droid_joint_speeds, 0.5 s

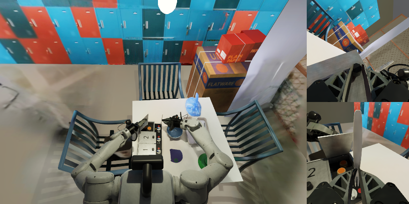R joints -48 -41 34 -72 46 1 45, 541 -118 152, 41 83 -38, 89 -45 0, 9. L joints 66 -54 -41 -79 -94 4 -23, 540 27 163, 67 -75 -1, -44 -40 81, 17. Camera -123 -10 1219, 62 -2 -78, -1 -100 2

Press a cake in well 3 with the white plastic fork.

[0.00, 0.01, 0.00, 0.02, 0.00, -0.01, 0.02, 1.00, -0.19, 0.00, 0.21, -0.30, 0.39, 0.14, 0.79, 1.00]
